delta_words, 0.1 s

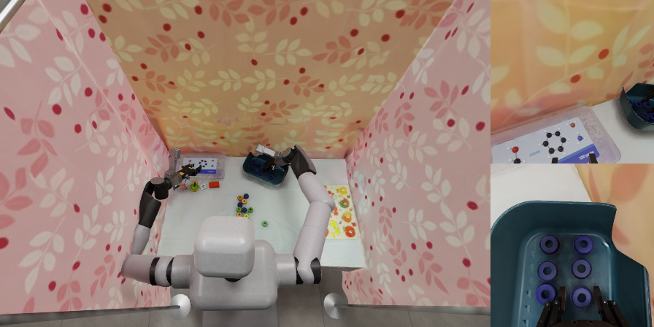R 110 1316 688, -46 87 21, 41 0 91, 36. L -256 1189 620, 46 56 69, 88 -20 -43, 41. Camera 1338, 0 88 47, 100 0 0

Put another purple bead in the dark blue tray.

R right 1 up 23 near 3 tipaway 0 open 1 L right 0 tipaway 0 open 1
